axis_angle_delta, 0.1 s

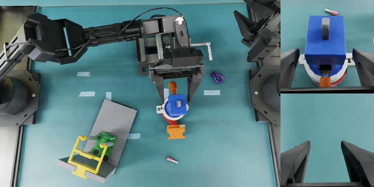R 233 -295 175, 77 63 -9, 24 -15 96, 41. L -31 -95 117, -86 -4 -50, -5 100 1, 71. Camera -142 2 673, 23 2 -97, -1 -100 -2

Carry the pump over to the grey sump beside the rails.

right gripper: 4.1
left position: -0.5 0.1 0.6; rotation: -0.90 -0.42 -0.10 1.4; gripper: 7.2
